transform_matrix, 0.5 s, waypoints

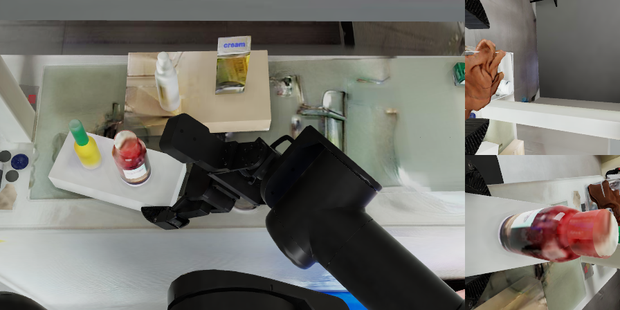R 320 -129 19, 21 67 -71, 96 -29 0, 85. L 260 222 164, 95 -15 -27, -15 -99 1, 105. Camera 5 -214 857, 40 -4 -92, -2 -100 3
right matrix: 0.207 0.956 0.207 0.320 0.681 -0.292 0.671 -0.129 0.702 0.002 -0.712 0.019; gripper: 0.085
left matrix: 0.270 -0.149 0.951 0.260 -0.030 -0.989 -0.146 0.222 0.963 0.011 -0.271 0.164; gripper: 0.105

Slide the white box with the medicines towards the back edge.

right matrix: 0.120 0.985 0.124 0.314 0.704 -0.173 0.688 -0.327 0.700 0.005 -0.715 0.020; gripper: 0.080
